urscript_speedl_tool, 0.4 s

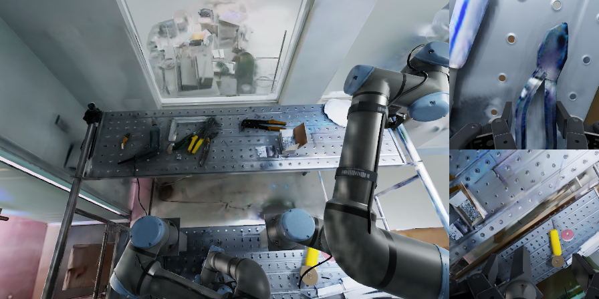R 513 679 447, 0 100 0, 84 0 -54, 81. L -2 1495 -134, 1 100 1, 31 1 -95, 51. Camera 1531, 0 89 46, 100 0 0

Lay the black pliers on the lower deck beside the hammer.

speedl(in_tool([0.000, 0.000, 0.000, 0.00, 0.00, 0.00]), a=5) # right
rq_move(17) # right
speedl(in_tool([0.001, 0.000, 0.016, 0.00, 0.00, 0.00]), a=5) # left
rq_move(224) # left
